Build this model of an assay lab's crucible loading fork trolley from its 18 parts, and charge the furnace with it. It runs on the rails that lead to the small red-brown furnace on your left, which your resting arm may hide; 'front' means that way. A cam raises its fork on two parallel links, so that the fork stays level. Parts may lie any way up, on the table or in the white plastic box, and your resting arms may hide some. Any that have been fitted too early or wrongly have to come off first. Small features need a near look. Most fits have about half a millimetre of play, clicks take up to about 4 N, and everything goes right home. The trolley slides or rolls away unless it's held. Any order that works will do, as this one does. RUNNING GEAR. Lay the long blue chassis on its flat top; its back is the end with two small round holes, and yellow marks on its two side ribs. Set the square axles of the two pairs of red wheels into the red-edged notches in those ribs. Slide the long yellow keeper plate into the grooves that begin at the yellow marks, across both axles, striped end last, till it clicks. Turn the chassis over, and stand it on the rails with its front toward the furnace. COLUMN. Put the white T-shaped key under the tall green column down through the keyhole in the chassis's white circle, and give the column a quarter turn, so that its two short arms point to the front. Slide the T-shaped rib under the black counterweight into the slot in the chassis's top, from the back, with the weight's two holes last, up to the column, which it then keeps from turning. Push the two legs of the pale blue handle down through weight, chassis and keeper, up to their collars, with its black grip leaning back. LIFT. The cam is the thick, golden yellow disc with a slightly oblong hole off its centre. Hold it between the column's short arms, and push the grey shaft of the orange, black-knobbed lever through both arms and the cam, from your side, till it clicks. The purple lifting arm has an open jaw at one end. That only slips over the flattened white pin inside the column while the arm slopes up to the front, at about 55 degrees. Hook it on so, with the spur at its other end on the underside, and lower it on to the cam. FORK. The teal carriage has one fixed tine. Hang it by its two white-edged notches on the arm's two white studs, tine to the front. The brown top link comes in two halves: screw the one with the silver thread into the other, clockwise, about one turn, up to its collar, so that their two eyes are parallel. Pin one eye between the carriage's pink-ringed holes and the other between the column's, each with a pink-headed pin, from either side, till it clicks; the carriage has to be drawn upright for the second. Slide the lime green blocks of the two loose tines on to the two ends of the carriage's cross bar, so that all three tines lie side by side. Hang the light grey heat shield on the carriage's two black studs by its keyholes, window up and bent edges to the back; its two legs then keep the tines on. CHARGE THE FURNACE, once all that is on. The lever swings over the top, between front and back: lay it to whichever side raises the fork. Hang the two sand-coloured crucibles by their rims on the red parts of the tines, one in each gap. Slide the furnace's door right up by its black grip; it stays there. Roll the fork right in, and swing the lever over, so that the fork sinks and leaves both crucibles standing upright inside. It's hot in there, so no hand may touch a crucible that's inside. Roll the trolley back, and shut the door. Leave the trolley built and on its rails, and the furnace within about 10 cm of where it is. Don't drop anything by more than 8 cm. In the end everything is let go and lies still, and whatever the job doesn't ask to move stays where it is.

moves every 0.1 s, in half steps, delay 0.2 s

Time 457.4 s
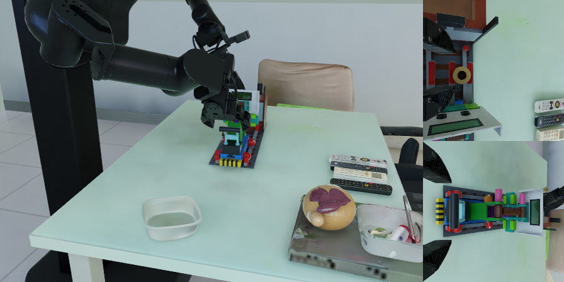C522 R513601526517564575598500478084e428528447 L526596606548587488476500403050e469499683

L491446575501504497509
L493462568
L493472563e464418502
L492480566500502500500e468420496
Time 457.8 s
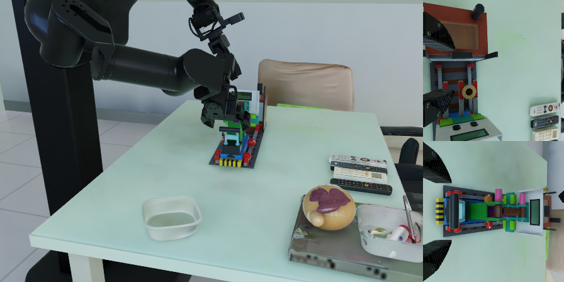C522 R513601526517564575598500478084e428528447 L523584620549586486474499404061e457480688

L489488569
L491490573503502501500
L491494573
L489498575503502501500
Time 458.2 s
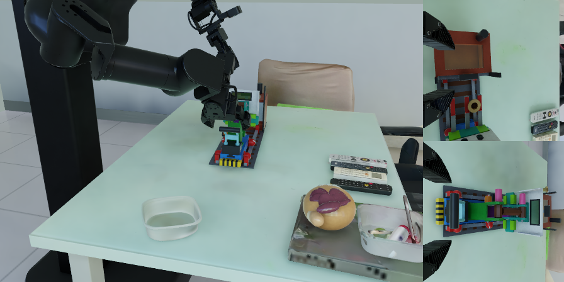C522 R513601526517564575598500478084e428528447 L522581633548586485472499404061e450466688

L489500574
L489502575502502499500e488460486
L489502575e494462485
L486506577503502501500
